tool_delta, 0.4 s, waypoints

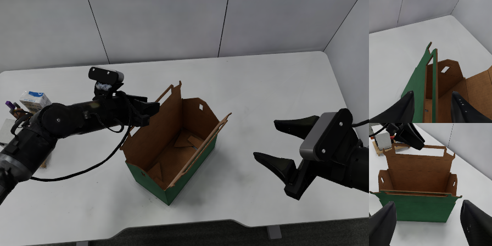R 143 441 188, -68 51 53, 59 -6 81, 60. L -82 558 328, 66 56 50, 74 -37 -56, 34. Camera 845, 0 89 45, 100 0 0

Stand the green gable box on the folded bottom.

R500500500500500500499 L491502506502503502501
